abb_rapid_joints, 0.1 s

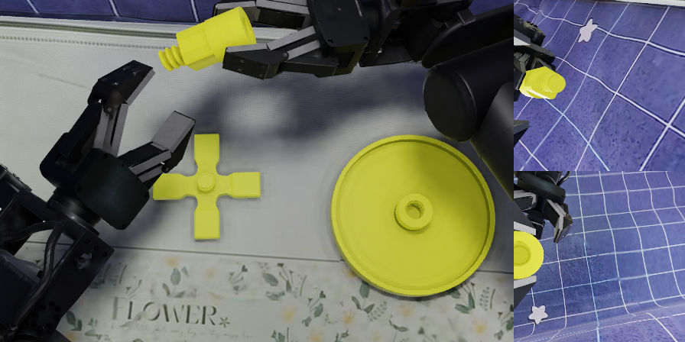R joints -35 -16 41 -63 -45 -6 77, 441 47 241, -18 96 20, 97 21 -13, 41. L joints 28 20 -4 -128 134 14 14, 384 111 236, 82 -57 -3, 29 38 88, 71. Camera 155 26 840, 25 0 -97, -1 -100 0
T_ROB_R: MoveAbsJ [-34.5,-16.0,40.8,-63.3,-44.5,-5.6,76.7], vmax, fine, tool0;
T_ROB_R: g_MoveTo 40.7;
T_ROB_L: MoveAbsJ [28.1,20.3,-3.7,-128.1,134.3,14.2,13.7], vmax, fine, tool0;
T_ROB_L: g_MoveTo 70.8;

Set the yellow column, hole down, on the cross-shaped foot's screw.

T_ROB_R: MoveAbsJ [-34.6,-16.1,40.9,-63.5,-44.6,-5.6,76.6], vmax, fine, tool0;
T_ROB_R: g_MoveTo 0.0;
T_ROB_L: MoveAbsJ [28.1,20.4,-3.7,-128.1,134.3,14.1,13.7], vmax, fine, tool0;
T_ROB_L: g_MoveTo 71.5;
